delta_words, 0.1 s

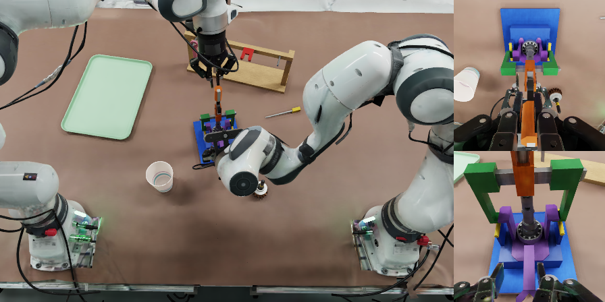R -6 1003 499, -18 75 64, 97 3 23, 43. L -20 791 613, 5 97 -25, 98 1 20, 13. Camera 1100, 2 90 44, 100 -2 0

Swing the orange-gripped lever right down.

R right 17 up 44 near 28 tipaway 1 cw 1 open 1 L right 7 up 2 near 23 tipaway 1 tipleft 1 open 1
